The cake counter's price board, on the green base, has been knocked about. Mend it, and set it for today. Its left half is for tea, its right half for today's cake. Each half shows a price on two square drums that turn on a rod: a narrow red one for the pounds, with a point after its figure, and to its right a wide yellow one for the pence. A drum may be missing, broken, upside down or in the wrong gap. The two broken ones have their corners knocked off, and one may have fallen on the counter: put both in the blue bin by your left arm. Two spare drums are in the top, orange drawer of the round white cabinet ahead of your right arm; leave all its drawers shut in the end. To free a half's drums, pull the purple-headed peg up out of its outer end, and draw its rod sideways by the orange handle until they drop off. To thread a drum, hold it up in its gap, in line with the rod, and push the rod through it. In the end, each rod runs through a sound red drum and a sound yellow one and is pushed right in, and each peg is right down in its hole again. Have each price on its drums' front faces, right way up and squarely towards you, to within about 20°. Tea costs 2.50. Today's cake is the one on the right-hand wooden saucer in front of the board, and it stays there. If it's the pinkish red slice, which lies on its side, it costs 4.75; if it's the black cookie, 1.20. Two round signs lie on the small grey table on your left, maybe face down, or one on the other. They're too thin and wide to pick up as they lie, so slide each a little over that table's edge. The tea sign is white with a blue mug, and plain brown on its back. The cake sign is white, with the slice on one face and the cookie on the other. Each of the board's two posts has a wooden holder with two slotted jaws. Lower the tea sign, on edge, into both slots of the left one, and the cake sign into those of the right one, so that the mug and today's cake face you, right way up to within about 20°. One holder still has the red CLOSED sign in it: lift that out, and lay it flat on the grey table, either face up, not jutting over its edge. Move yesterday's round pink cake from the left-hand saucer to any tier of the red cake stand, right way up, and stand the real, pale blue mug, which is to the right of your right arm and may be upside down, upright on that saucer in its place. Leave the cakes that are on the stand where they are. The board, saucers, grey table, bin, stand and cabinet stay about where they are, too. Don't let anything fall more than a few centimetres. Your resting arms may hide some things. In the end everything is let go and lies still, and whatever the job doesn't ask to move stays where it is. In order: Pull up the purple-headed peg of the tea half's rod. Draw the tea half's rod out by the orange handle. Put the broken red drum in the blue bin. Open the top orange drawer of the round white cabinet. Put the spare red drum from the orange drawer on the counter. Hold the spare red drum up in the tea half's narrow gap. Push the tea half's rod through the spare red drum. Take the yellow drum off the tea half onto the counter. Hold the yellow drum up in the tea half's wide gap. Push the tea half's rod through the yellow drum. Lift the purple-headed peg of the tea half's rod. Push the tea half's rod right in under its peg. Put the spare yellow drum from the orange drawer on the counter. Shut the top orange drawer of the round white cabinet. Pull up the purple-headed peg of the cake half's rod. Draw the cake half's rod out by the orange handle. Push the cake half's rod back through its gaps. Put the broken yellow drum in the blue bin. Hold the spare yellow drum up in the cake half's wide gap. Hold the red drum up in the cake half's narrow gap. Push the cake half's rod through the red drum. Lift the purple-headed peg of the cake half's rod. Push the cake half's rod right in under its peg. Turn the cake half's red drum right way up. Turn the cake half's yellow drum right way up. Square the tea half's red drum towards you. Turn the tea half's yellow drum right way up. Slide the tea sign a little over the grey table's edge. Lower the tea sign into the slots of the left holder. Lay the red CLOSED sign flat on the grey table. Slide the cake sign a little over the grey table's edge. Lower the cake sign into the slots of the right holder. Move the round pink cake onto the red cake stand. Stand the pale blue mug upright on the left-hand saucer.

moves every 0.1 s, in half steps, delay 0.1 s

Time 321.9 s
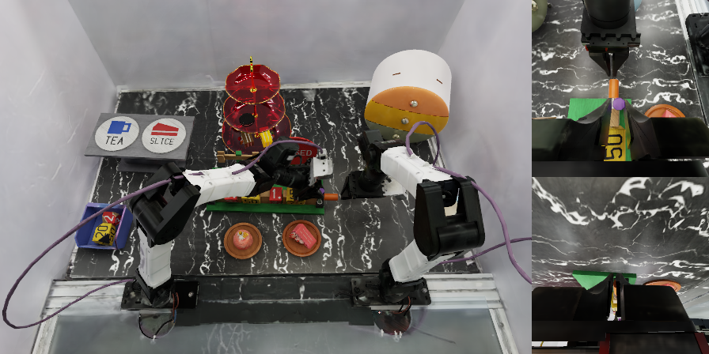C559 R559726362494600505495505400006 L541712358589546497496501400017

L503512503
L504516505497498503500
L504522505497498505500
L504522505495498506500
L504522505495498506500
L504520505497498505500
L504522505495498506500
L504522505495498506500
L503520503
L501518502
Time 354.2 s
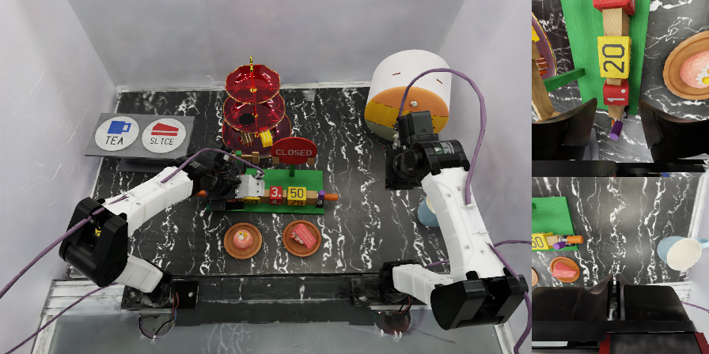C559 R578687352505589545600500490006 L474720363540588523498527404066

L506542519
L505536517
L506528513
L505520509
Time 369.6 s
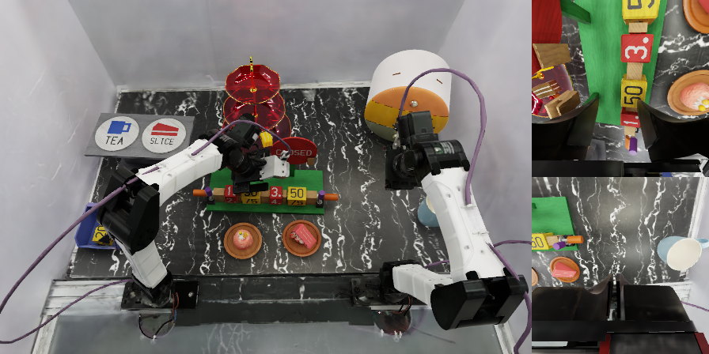C559 R578687352504589545600500490006 L490715369540591513497516401060

L501538498498498501500
L504532501
L507530502500498500500
L507532504498500499500
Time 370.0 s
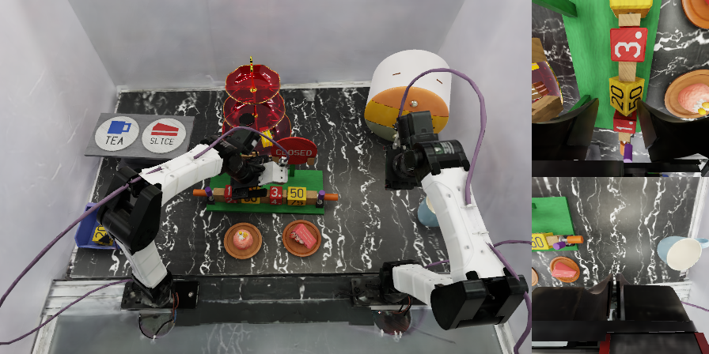C559 R578687352504589545600500490006 L488720367539591511497513401060

L507534504496500499500
L509534504494500500500
L509532502493500498500
L506522500495500497500
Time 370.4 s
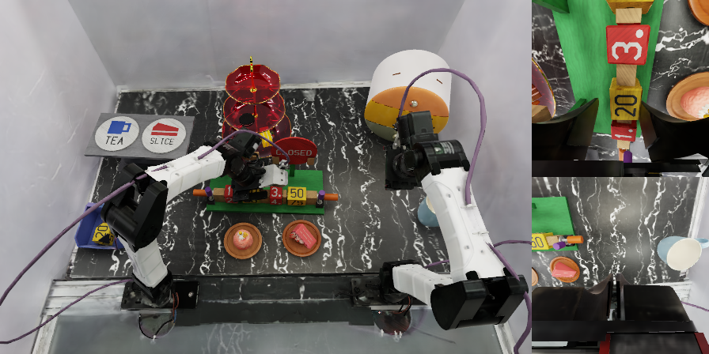C559 R578687352504589545600500490006 L488725367538592509497511401060

L506514500
L506510500
L506508500
L506504486497500497520
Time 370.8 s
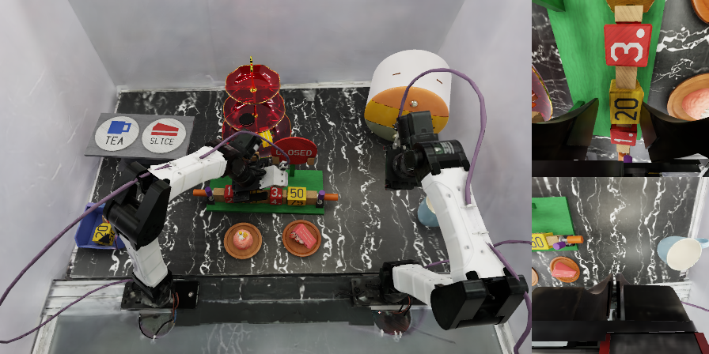C559 R578687352504589545600500490006 L488726367538592509497510401060

L507500473497500497520
L505466474497500497514
L507422479
L509382489
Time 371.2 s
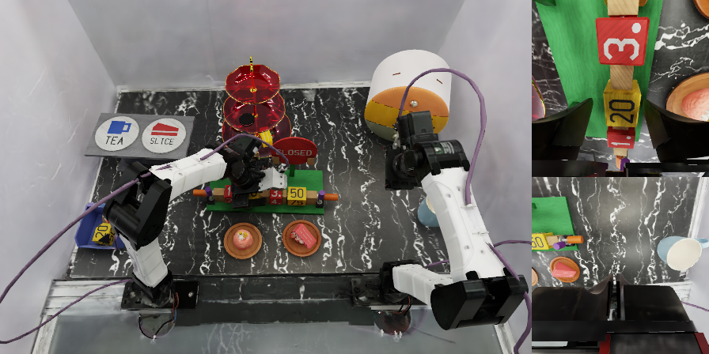C559 R578687352504589545600500490006 L487727365537593507497509400080

L510356493
L507388488
L499434473494500500500
L494474466488500503500
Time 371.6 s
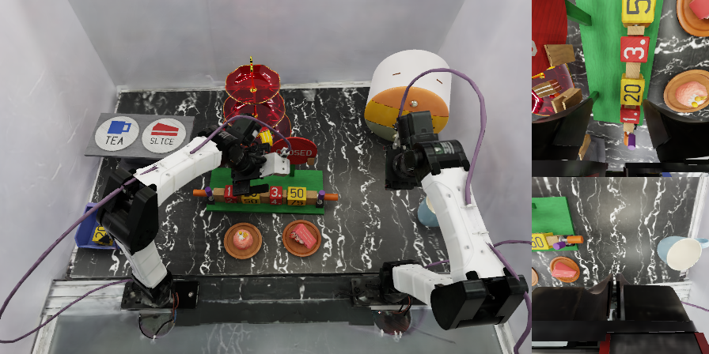C559 R578687352504589545600500490006 L490710368540591512498514401080

L495484470490500503500
L502482479494500500500
L506480484
L505480488
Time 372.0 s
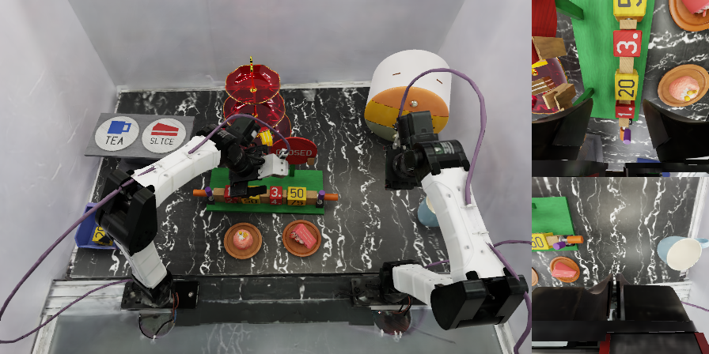C559 R578687352504589545600500490006 L488711366538592508498510400080

L508482491
L507486494
L505490494
L504492499
